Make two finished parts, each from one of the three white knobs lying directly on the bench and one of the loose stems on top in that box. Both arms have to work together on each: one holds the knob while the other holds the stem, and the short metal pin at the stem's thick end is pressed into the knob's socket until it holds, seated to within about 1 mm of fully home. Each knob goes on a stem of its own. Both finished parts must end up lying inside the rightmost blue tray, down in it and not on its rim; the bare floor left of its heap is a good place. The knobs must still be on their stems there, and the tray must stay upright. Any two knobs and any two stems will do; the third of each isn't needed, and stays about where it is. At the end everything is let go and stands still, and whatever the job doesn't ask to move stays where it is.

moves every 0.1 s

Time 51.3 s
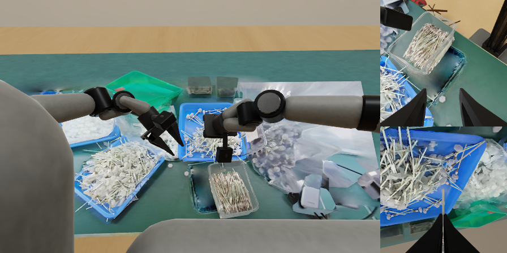C546 R515625360470584545405475484001e598548293 L492617333561568459431519430036e425545285

R495509520492518506500 L495510505512514506500
R496510521492518505500 L494510506512513507500
R496513522492518505500 L494509506512513507500
R494513524492518506500 L495508507512513506500
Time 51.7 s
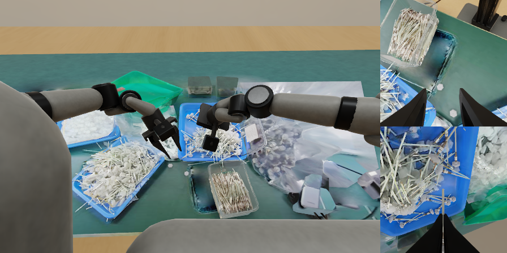C546 R513627370473586544407466510001e593555297 L489622334545580460417521448036e427546288

R494514523492518506500 L495508508513513506500
R494515522492517505500 L496508508513513506500
R494516522491517505500 L496507507512513505500
R493516522491518506500 L497507507512513505500
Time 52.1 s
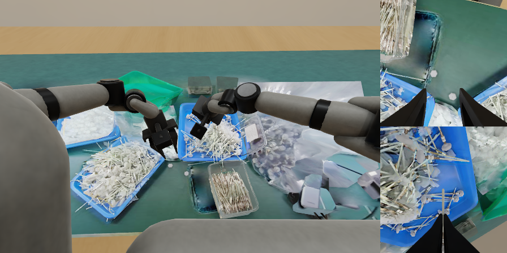C546 R511630381477587543416460536001e585562300 L486627336529590467407518467036e428547290

R493516522491518506500 L499507506512514505500
R492517520491517506500 L501507505512514505500
R492516520491517506500 L502507506512514505500
R491516519491517506500 L502508505512514505500
